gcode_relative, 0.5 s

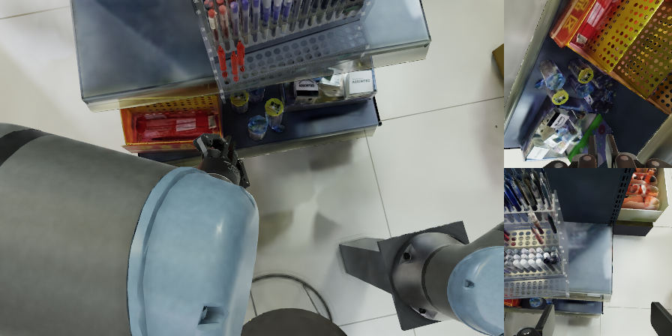R 381 -359 948, 47 0 -88, 3 -100 2, 88. L 324 3 521, 60 -24 -77, 77 44 46, 12. Camera 157 -3 1292, 14 -4 -99, -23 -97 0

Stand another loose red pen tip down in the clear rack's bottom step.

T2 G91 G1 X-19.7 Y84.4 Z-124.1 A10.0 B15.0 C-7.6 S12.2
